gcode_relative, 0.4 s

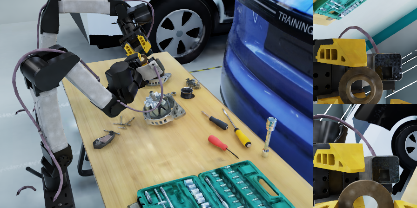R 348 1 274, 54 81 21, 51 -12 -85, 35. L 358 43 287, 5 -93 -37, 83 -17 53, 35. Camera 27 -1041 759, 29 80 -52, 94 -34 0

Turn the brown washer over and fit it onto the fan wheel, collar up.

T1 G91 G1 X0.0 Y0.0 Z0.0 A0.0 B0.0 C0.0 S23.3
T2 G91 G1 X-0.8 Y-10.1 Z-1.4 A-0.1 B0.2 C0.4 S34.2
